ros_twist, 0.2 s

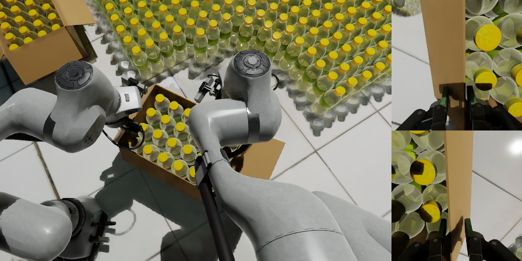R 307 -133 177, -1 0 -100, 89 -45 -1, 32. L 281 197 176, 0 0 -100, -45 -89 0, 31. Camera 57 -47 925, 28 3 -96, 2 -100 -3

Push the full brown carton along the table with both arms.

right_twist: {linear: {x: 0.002, y: 0.004, z: -0.003}, angular: {x: 0.02, y: 0.00, z: 0.01}}
right_gripper: {position: 0.032}
left_twist: {linear: {x: 0.001, y: 0.002, z: 0.000}, angular: {x: 0.00, y: 0.00, z: 0.00}}
left_gripper: {position: 0.032}
